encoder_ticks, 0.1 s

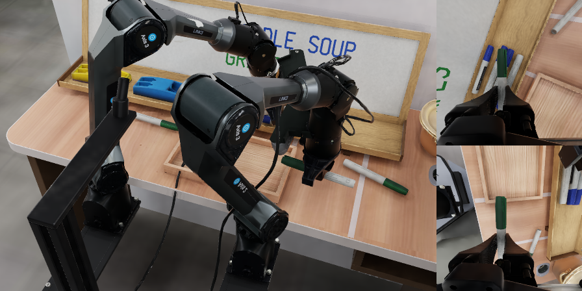R joints -33 64 -35 4 59 -115, 161 -222 95, 15 0 -99, 98 -8 15, 16. L joints -42 102 -68 11 38 19, 335 -93 81, 37 -17 -92, -86 -43 -27, 15. Camera -516 -281 765, 68 27 -68, 36 -93 0
1676,2778,1647,2095,2721,741,16,1568,3210,1275,2168,2478,2263,15

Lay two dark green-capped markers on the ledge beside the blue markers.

1676,2778,1647,2095,2721,741,0,1531,3279,1157,2189,2516,2278,0
